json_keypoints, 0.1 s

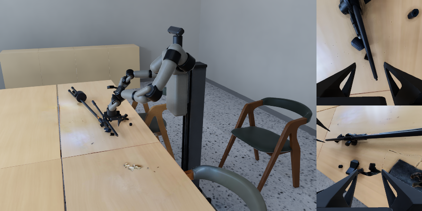R 358 -426 111, 47 45 -76, 32 -89 -33, 62. L 448 -81 77, -2 -23 -97, -99 10 0, 73. Base. Camera 705 1616 832, -30 -89 -34, -95 32 0
{"right": {"points": [302.4, -479.7, 202.0, 345.5, -389.3, 124.3, 371.4, -461.7, 97.2]}, "left": {"points": [451.2, -53.5, 193.3, 402.1, -76.5, 76.6, 494.3, -86.1, 76.5]}, "base": [0.0, 0.0, 0.000]}

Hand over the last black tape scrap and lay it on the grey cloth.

{"right": {"points": [300.5, -498.8, 200.0, 347.7, -421.5, 112.1, 371.3, -494.5, 95.6]}, "left": {"points": [451.3, -53.6, 193.3, 401.5, -76.4, 76.7, 494.9, -86.2, 76.5]}, "base": [0.0, -0.1, 0.000]}
